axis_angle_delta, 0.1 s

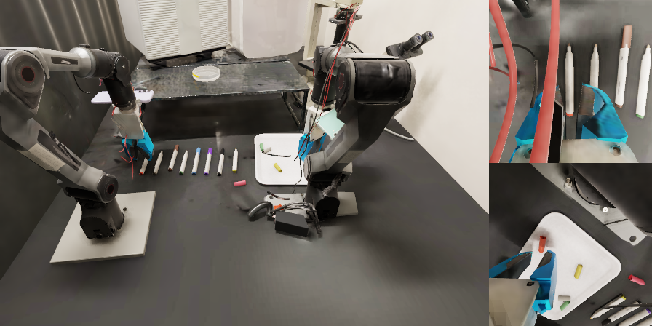R 158 -283 43, 8 0 -100, -44 90 -4, 26. L 229 215 39, 22 -1 -98, -7 -100 -1, 28. Camera -499 -22 569, 78 -8 -62, -11 -99 -1

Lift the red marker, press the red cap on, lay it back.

right position: -0.2 -0.2 -0.3; rotation: -0.09 1.00 0.02 1.1; gripper: 2.7
left position: 0.0 0.1 -1.1; rotation: 0.90 -0.43 0.11 0.7; gripper: 2.8
